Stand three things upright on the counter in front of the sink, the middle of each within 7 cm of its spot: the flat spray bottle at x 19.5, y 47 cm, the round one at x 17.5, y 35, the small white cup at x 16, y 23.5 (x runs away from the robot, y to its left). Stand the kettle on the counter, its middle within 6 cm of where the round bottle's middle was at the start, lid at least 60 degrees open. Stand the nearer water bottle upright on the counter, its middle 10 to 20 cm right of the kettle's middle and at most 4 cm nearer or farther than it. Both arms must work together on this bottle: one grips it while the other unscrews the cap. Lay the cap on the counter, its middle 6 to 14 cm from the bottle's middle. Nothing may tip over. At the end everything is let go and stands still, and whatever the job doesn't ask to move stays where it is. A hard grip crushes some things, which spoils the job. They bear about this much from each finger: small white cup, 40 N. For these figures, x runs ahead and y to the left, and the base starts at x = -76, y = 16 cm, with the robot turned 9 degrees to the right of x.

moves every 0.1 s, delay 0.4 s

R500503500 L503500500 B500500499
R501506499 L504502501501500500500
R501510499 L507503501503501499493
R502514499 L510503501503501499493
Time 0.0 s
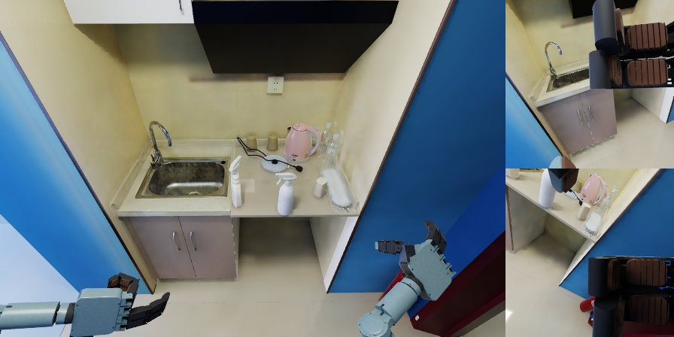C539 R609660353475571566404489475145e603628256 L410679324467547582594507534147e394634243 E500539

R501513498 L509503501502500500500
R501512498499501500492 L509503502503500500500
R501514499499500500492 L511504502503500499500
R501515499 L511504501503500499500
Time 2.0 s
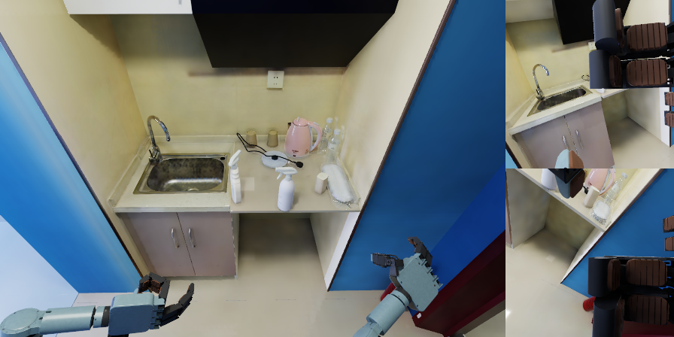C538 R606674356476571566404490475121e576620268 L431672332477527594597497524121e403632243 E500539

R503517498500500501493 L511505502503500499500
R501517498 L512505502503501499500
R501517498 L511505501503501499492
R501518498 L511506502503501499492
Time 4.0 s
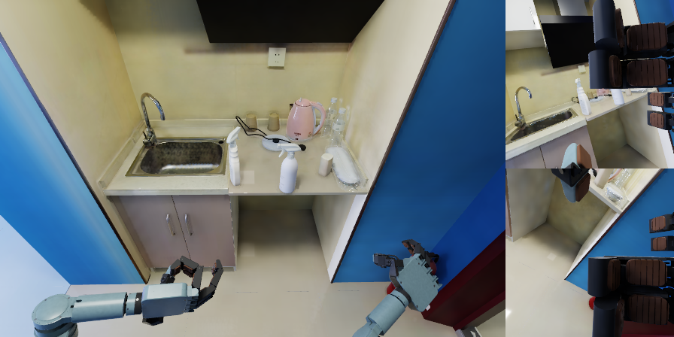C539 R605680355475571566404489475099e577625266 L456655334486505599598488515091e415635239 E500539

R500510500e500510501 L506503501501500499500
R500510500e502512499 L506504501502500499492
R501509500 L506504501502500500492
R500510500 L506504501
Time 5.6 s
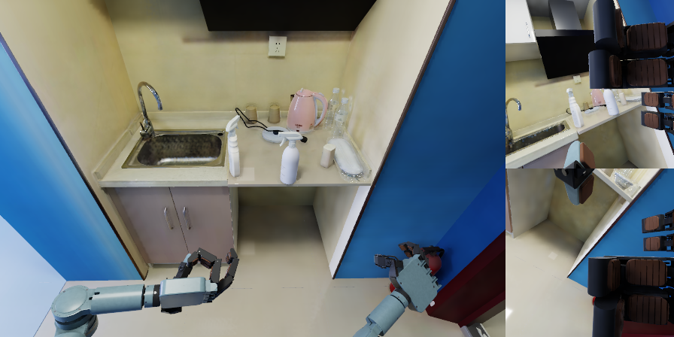C539 R612675355475571566404489475085e583619268 L473641335490494599598484509083e427628240 E500539

R501504500 L501502500
R500503500 L501502500
R501503499 L500502500
R501503499 L500502500
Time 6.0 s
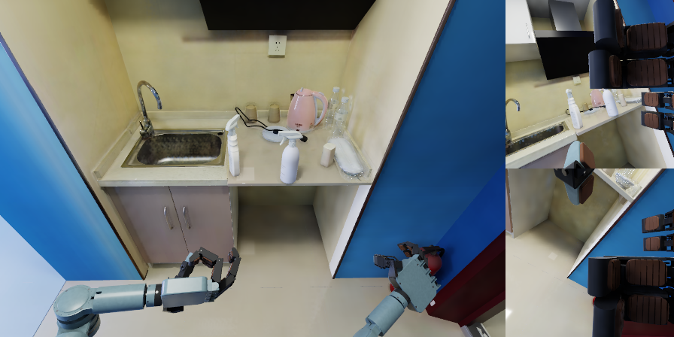C539 R611676354474571566404488475085e584619269 L474641335490493599598484508083e427628240 E500539

R500503500 L501502501
R500503500 L502502501501500499500
R501503500 L501502500
R500504500 L501502500
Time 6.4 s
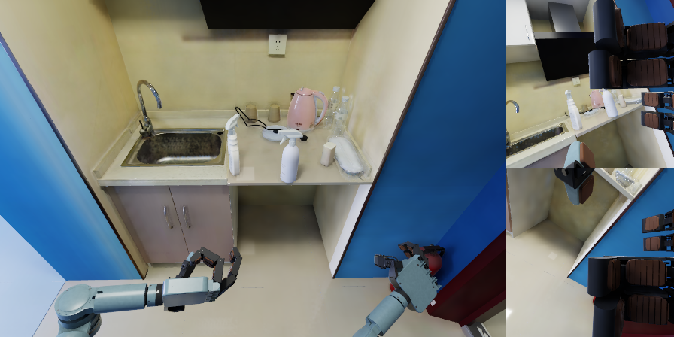C539 R610676352475571566404489476085e582619269 L473640335492492599598484507083e425628240 E500539

R500503500 L501502500
R501502500
hold
hold
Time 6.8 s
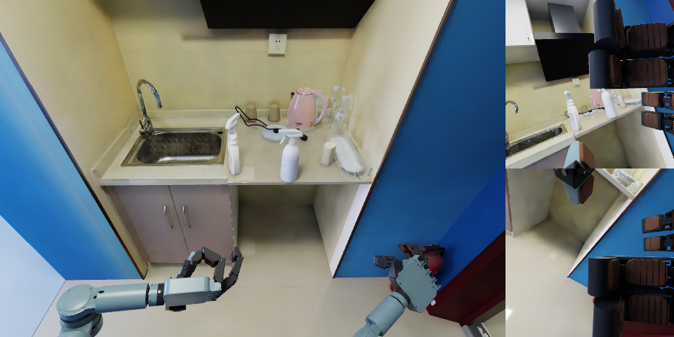C539 R610676353475571566404488475085e582619269 L474639335492492599598483507083e425628240 E500539

hold
Re500501500
R499501502500499500500e501500500
R498501505500497500500e501500501
R498501507500496500500e501499502
R499502509500495501500e501499502
R498503512500494501500e501499502
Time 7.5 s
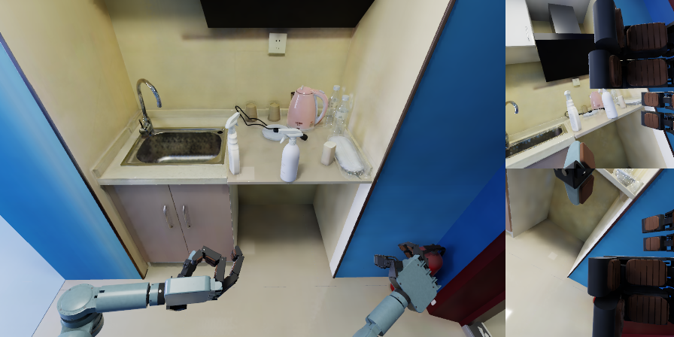C539 R610675353475571566404489475085e582618269 L474639335492491599598483507083e425627240 E500539

R497503513499493501500e500499501
R497503514499492501500e498497502
R498503515498492501500e497497502
R498504516498491501500e497497502
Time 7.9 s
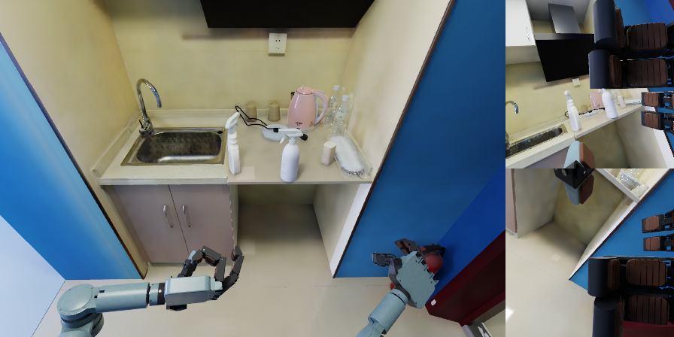C539 R609676357469571564406488468085e584618270 L474639335492491599598483507083e425627240 E500539

R497504515497490501500e498497501
R499504516497491501500e496496502
R499503516496491500500e503499501
R501504515496491501500e500497502
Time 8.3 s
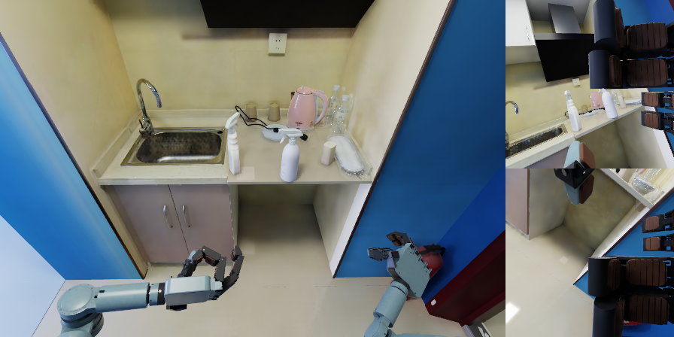C539 R607677364460571558411485456085e585617272 L474639335492491599598483507083e425627240 E500539

R502503515495491499500e503498503
R505503514494492500500e501497503
R507502514493492499500e501497503
R509501513493493499500e503498503
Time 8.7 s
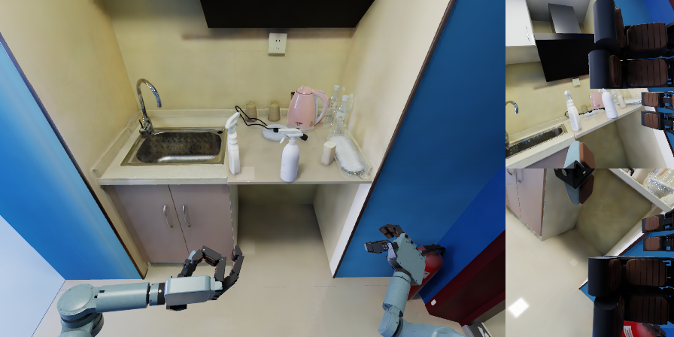C539 R607679370451573547419481445085e585615273 L474639335492491599598483507083e425627240 E500539

R511500512493495498500e503499503
R513497512493496498500e503499502
R514494512494497498500e502499502
R516492511493498497500e502500502
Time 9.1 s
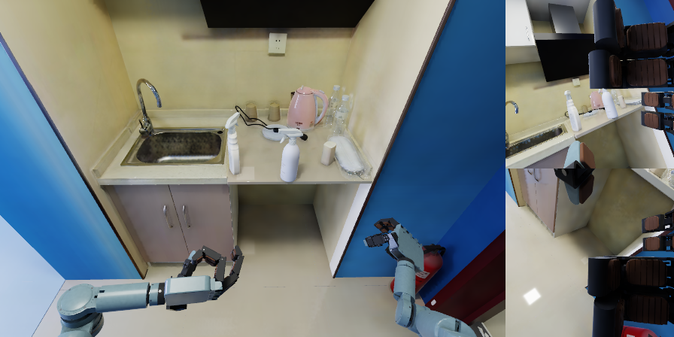C539 R609681376445577533426474438085e585614274 L474639335492491599598483507083e425627240 E500539

R516490511493500497500e501500500
R517486511494501496500e502501500
R515484510495501497500e502502500
R514481510496502496500e502502499
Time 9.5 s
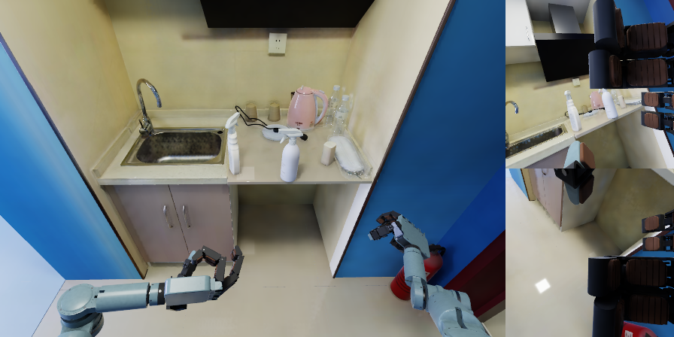C539 R615679381445581522428468438085e586614275 L474639335492491599598483507083e425627240 E500539

R513479510497503496500e502503499
R510477509497504496500e503504498
R508475508498505495500e503505497
R504474507499505496500e503504498
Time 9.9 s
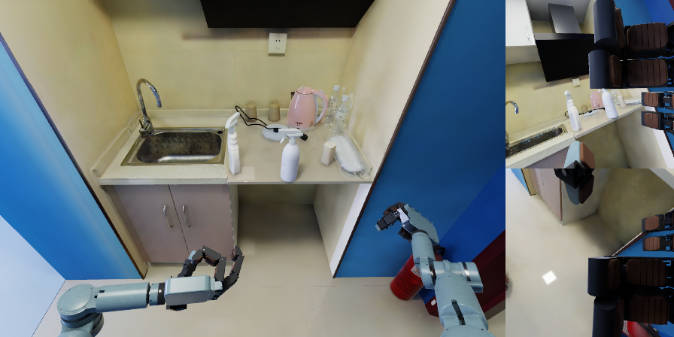C539 R622672386450585517425467443085e587614275 L474639335492491599598483507083e425627240 E500539

R502473506499505494500e506506496
R498475505501505497500e506506496
R495477502502504496500e506506496
R492477500503505496500e507507495
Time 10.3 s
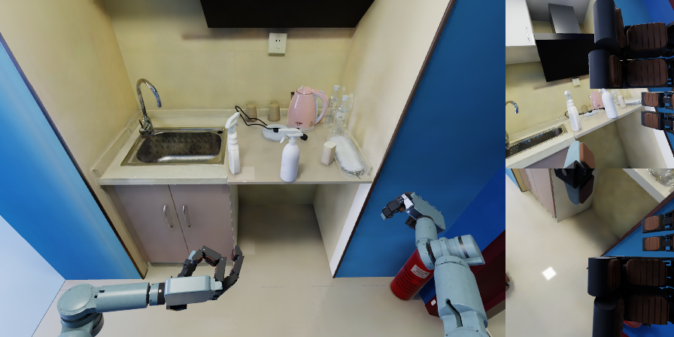C539 R625661389456588518419469450085e588616274 L474639335492491599598483507083e425627240 E500539

R489480498503505496500e508507495
R486483497503504496500e508506495
R486486494503504497500e509506496
R485489492503503497500e510506495
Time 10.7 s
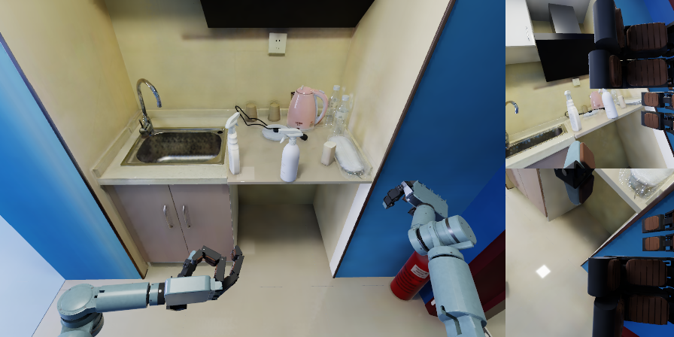C539 R623651390461589524414474456085e591618272 L474639335492491599598483507083e425627240 E500539

R484492490504503497500e511506495
R484495488504503497500e511506495
R484498486504503497500e512505495
R486501484503503498500e512505495
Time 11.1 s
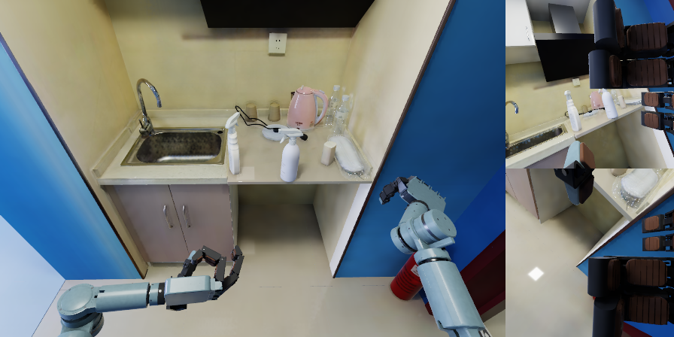C539 R616644388466589531410480461085e594621270 L474639335492491599598483507083e425627240 E500539

R487503482503502497500e512505495
R489505481504501497500e512504494
R491507481503501498500e512504495
R492508479502502498500e512503496
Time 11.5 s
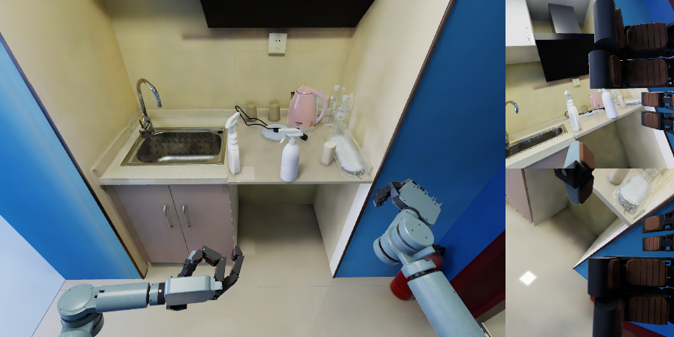C539 R609643381471588538408485464085e599623268 L474639335492491599598483507083e425627240 E500539

R494509479502502497500e511502497
R496509480503501497500e511502497
R497509480502501498500e511502496
R499509481501501498500e509501497
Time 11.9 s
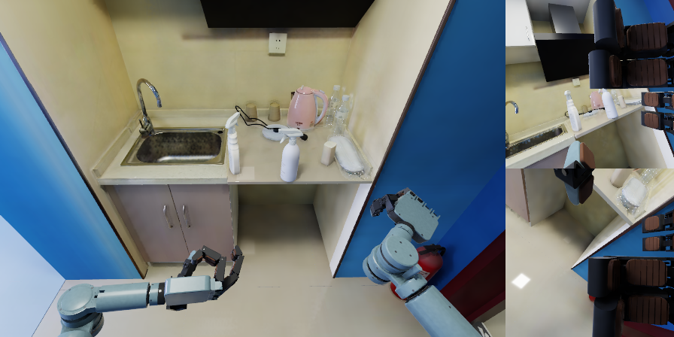C539 R605646373474587543406489466085e604624266 L474639335492491599598483507083e425627240 E500539

R500509482502501497500e509501497
R501508484502500498500e508501498
R501507485501500498500e508500498
R503506486e506500499
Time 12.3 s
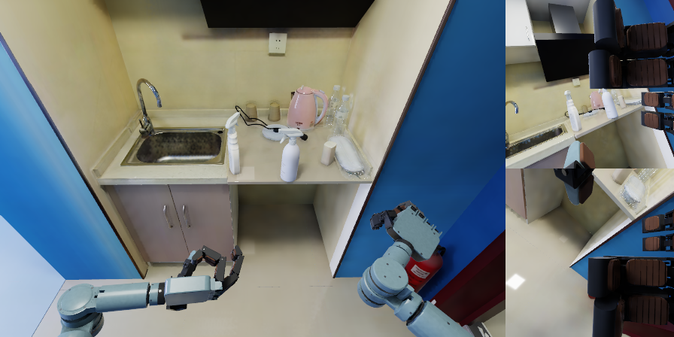C539 R604649364478586546406493468085e609625265 L474639335492491599598483507083e425627240 E500539

R502505489501500498500e505500499
R502505491e503500499
R501503494e502500499
R501502497e500500500
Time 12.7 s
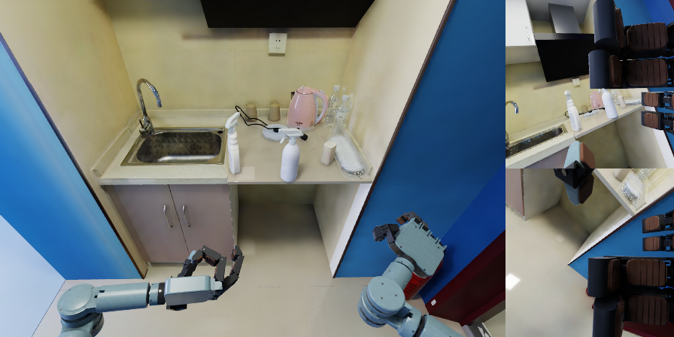C539 R604652357480585549405496469085e612625264 L474639335492491599598483507083e425627240 E500539

Re499500501
hold
hold
hold
